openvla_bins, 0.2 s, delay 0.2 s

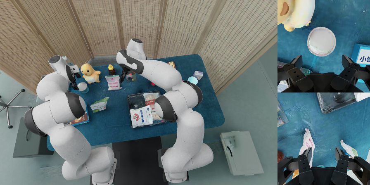R -127 -106 1116, -36 64 68, -10 70 -71, 50. L -498 -63 1171, 1 41 91, 41 83 -38, 85. Camera 1170, -1 -40 -91

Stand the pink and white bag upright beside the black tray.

122 123 132 131 127 123 151 128 128 128 128 128 128 255
